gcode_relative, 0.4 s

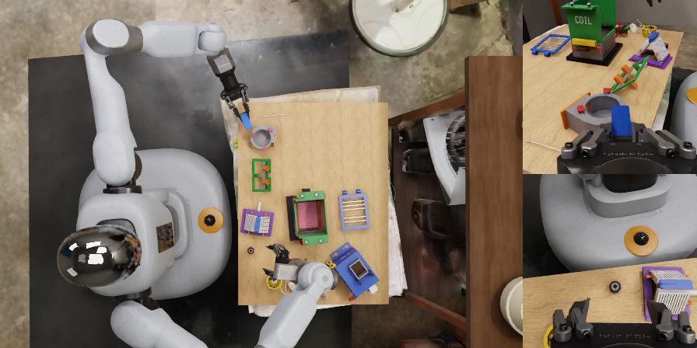R 373 -132 155, -43 12 -90, 25 97 0, 70. L 357 336 95, 25 -82 -51, -96 -29 0, 24. Camera 343 132 1992, 2 1 -100, 99 -12 2

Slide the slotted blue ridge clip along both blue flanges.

T1 G91 G1 X0.0 Y0.0 Z0.0 A0.0 B0.0 C0.0 S69.6
T2 G91 G1 X3.8 Y-61.2 Z24.1 A0.0 B0.0 C-6.9 S0.0
